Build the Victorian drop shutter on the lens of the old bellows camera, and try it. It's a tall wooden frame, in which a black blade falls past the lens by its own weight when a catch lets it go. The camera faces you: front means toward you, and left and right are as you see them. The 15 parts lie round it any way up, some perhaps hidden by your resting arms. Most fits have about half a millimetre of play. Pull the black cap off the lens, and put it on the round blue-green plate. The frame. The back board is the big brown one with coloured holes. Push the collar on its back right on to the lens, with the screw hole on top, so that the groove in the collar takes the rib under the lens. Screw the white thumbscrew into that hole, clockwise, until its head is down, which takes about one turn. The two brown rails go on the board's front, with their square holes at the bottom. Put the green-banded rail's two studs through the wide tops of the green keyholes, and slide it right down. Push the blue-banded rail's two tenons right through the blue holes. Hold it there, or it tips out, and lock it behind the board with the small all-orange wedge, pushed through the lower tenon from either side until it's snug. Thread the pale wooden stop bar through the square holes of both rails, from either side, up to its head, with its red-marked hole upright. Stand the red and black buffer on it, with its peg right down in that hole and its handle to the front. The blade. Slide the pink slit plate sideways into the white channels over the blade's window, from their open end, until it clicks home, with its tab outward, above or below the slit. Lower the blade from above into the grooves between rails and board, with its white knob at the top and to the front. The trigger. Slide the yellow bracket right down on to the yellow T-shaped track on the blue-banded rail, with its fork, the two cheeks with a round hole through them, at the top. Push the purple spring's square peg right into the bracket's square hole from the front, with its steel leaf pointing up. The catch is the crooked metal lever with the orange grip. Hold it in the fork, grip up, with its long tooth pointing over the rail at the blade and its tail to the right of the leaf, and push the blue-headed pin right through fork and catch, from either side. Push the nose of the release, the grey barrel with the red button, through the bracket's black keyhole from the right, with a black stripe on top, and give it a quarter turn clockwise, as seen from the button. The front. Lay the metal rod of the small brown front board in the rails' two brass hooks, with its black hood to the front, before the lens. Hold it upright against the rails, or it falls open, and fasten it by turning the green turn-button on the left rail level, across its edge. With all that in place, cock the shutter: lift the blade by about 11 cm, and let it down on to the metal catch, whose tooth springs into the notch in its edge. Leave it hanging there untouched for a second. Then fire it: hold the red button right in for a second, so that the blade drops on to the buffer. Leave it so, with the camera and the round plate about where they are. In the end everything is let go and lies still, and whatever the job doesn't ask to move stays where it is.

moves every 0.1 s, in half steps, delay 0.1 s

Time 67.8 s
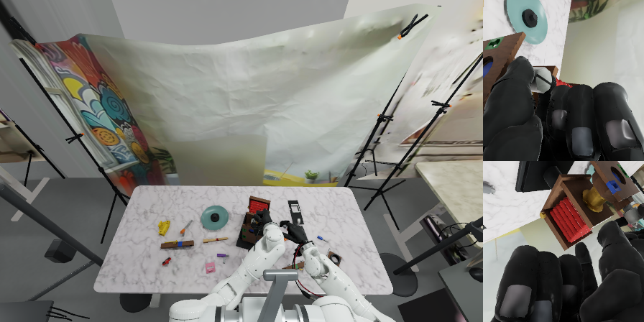C547 R554768381406519529471501404025e631743267 L519767392436575517523498597021e481764302

L499504498501538497490
L499504498500538500490
L499504498500536500490
L499502498500536500490e413496519
L497504499500538500490e405488526
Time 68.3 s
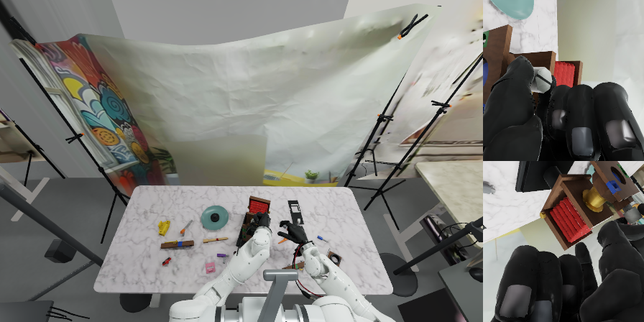C547 R554768381406519529471501404025e631743267 L519767392446576537554497584021e463767301

L497502499503538501490
L497502499501538502490
L497504499501538502490
L497504499501536502490e406454530
L497504499501536502490e407446532
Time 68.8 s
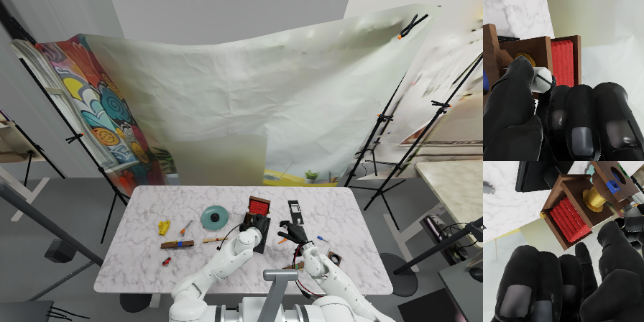C547 R554768381406519529471501404025e631743267 L519767391463576554580496560021e442761306

L497502499501538502490
L497502499501538502490
L496504500501536502490
L496504501501536502490
L496504501501536502490e453444516
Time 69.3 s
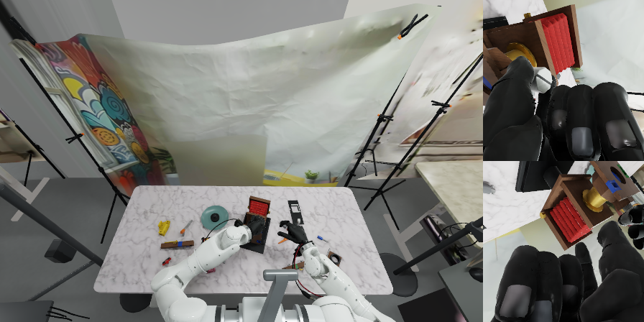C547 R554768381406519529471501404025e631743267 L519767391484575564596496529021e424748311

L496504501501536502490e459446516
L496504501501536502490
L496504501500536500490
L494504502500536500490
L495504504501536502490
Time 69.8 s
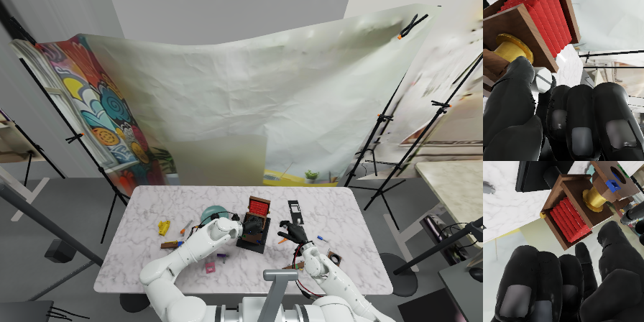C547 R554768381406519529471501404025e631743267 L519767391507575566600495495021e418737316

L495504504501536502490
L495504504501536502490
L497504503501536502490
L497504503500536500490
L498504505500536500490
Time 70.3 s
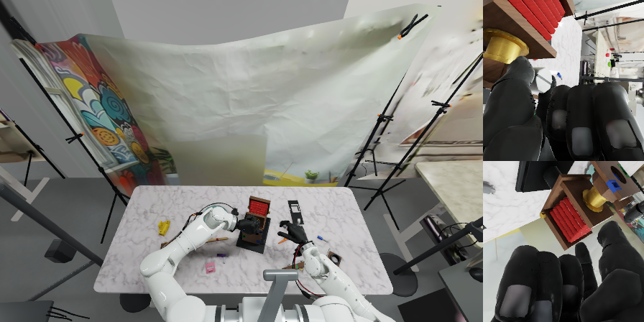C547 R554768381406519529471501404025e631743267 L519768390529574560592495461021e420731322

L498504505503536501490
L496504506503536501490
L496504506500536500490
L496504506500536500490
L496504506501534502490
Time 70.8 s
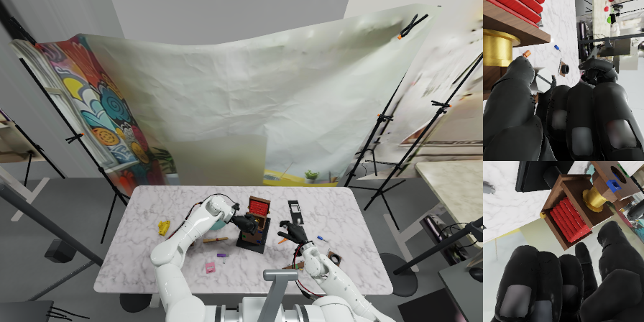C547 R554768381406519529471501404025e631743267 L519768390549573547573495432021e428727330

L498502505501518502490e532474526
L498502507e508484510
L497504503
L499504503
hold
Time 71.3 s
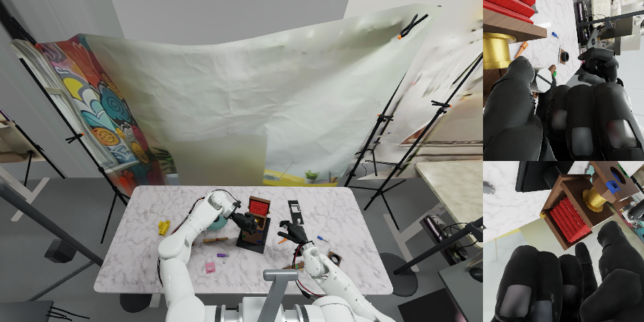C547 R554768381406519529471501404025e631743267 L519768391553574543567495426021e434724334

hold
hold
hold
L498502501501500502521
L498502501501500502521
L498502501501500502512
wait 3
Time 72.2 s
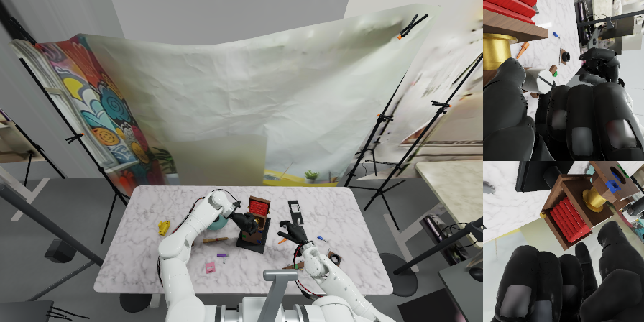C547 R554768381406519529471501404025e631743267 L519768391552574543567496426034e432724333

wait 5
L501500502500484500500
L501498504500468500500
L502498495499466498500
L505496492499466498500
L503498492499466498500e458504469
L503498492499466498500e462506470
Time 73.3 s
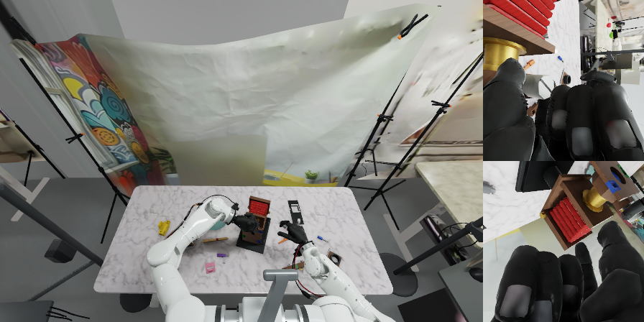C547 R554768381406519529471501404025e631743267 L519767393535574558588496452034e422726326

L503502490498466501500
L505500490497466499500
L505496492499464498500
L503498492499464498500
L505498492499466498500
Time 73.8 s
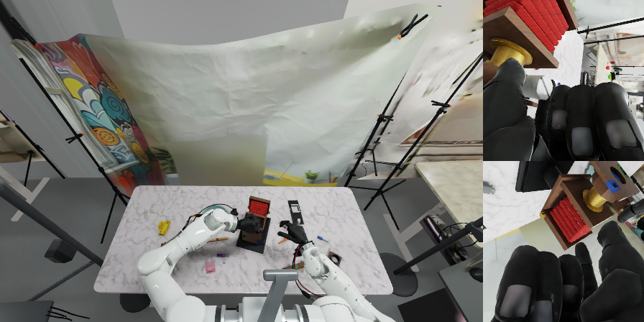C547 R554768381406519529471501404025e631743267 L518768392513574566599496484034e416730320

L503500492500466500500
L503500492499464498500
L504498494499464498500
L508498493497466499500
L508498493499466498500
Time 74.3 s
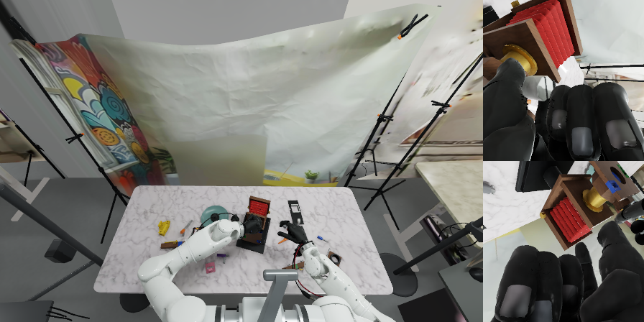C547 R554768381406519529471501404025e631743267 L518768392490575566598497519034e418737316

L506500493499464498500
L506500493497464499500
L506498493499466498500
L505500496499466498500
L505502496497464499500
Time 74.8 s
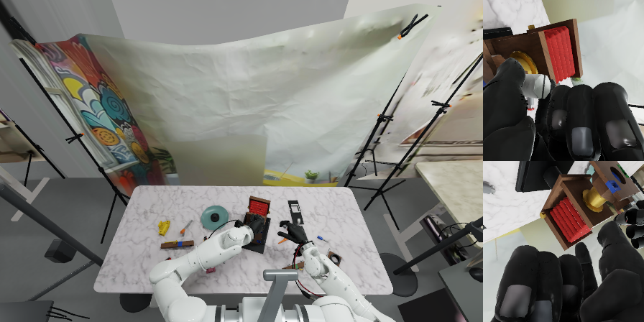C547 R554768381406519529471501404025e631743267 L518768392468574559586497550034e427747316

L507500495499464498500
L505502496499464498500
L503504497497464497500
L503504497497462497500e572534493
L504504499497462499500e575530494
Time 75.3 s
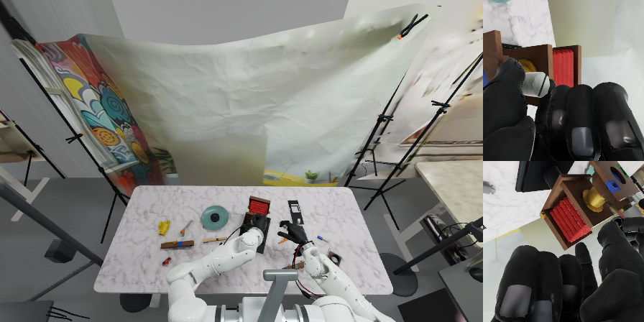C547 R554768381406519529471501404025e631743267 L518767392450574544564497577034e443755316

L506506498497464499500
L504504499499464498500
L501506497499462498500
L503506497497462499500
L504508499497464499500
